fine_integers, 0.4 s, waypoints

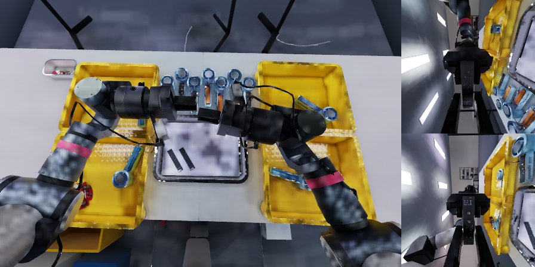R 304 -6 233, 17 99 0, -1 1 -100, 19. L 335 14 233, 1 -100 0, 0 0 -100, 20. Camera 137 -11 622, 28 1 -96, 3 -100 0
30373,-562,23338,-15619,1406,-1298,1873,33468,1420,23335,-123,22183,-22137,2027

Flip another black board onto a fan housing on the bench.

30280,-560,23238,-15632,1444,-1247,0,33436,1854,23328,-127,22178,-22149,2907
